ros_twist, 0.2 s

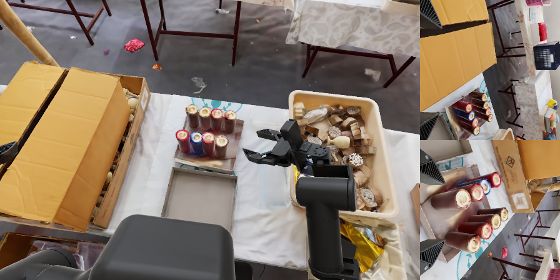R 487 -117 181, 36 74 -56, 89 -45 -2, 78. L 266 435 446, 75 -32 -58, -39 -92 1, 108. Camera 99 -52 923, 44 9 -89, 20 -98 0

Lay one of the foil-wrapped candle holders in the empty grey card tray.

right_twist: {linear: {x: 0.025, y: 0.069, z: -0.007}, angular: {x: -0.02, y: -0.05, z: 0.40}}
right_gripper: {position: 0.078}
left_twist: {linear: {x: 0.000, y: 0.000, z: 0.000}, angular: {x: 0.00, y: 0.00, z: 0.00}}
left_gripper: {position: 0.108}
